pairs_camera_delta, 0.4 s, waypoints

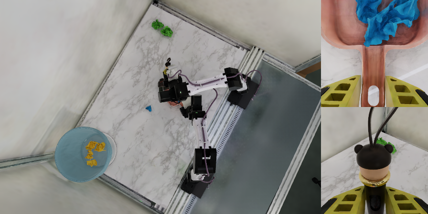R 44 -208 1191, -21 -84 50, 97 -23 1, 22. L 148 5 1313, -25 -17 95, 86 -50 14, 25. Camera 1344, 0 -14 -99

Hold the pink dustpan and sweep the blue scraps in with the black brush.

R: position x=-1 y=+1 z=+3 rotation rx=-1.0 ry=+0.3 rz=-0.5 grip=-22 | L: position x=-2 y=-12 z=-7 rotation rx=+3.1 ry=-1.1 rz=+0.8 grip=-11
